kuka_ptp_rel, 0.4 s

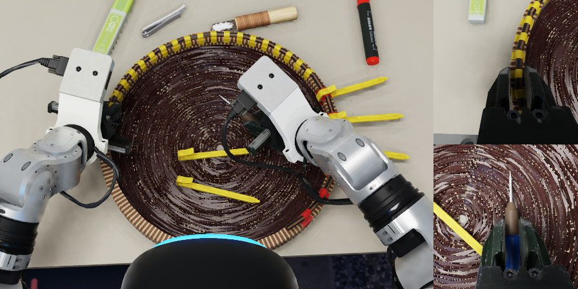R joints -46 -32 36 8 37 49 15, 358 -42 18, 47 54 -69, 74 -67 -2, 13. L joints -33 39 -11 -6 -58 64 18, 366 150 46, 71 -19 -68, -25 -97 0, 14. Camera -2 0 864, 36 1 -93, 1 -100 -1

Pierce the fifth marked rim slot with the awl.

R: PTP_REL {A1 0.25, A2 0.25, A3 0.20, A4 0.73, A5 -0.29, A6 -1.00, A7 -0.20}
R: GRIP(28.4)
L: GRIP(0.0)
